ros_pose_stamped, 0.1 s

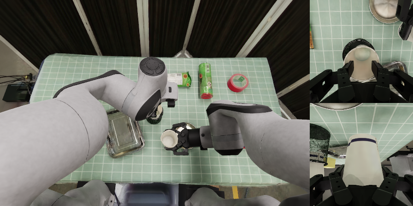R 260 -60 123, -5 87 -48, -100 -6 -1, 62. L 390 9 172, 0 -2 -100, -100 -5 0, 38. Camera 138 -2 876, 36 1 -93, 6 -100 1
right_pose: {position: {x: 0.2604, y: -0.0602, z: 0.1230}, orientation: {x: -0.628, y: 0.589, z: 0.369, w: 0.350}}
right_gripper: {position: 0.0622}
left_pose: {position: {x: 0.3902, y: 0.0093, z: 0.1718}, orientation: {x: 0.724, y: -0.689, z: 0.005, w: 0.007}}
left_gripper: {position: 0.0381}

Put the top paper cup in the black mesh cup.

right_gripper: {position: 0.0620}
left_pose: {position: {x: 0.3973, y: 0.0069, z: 0.1368}, orientation: {x: 0.727, y: -0.686, z: 0.002, w: -0.003}}
left_gripper: {position: 0.0385}
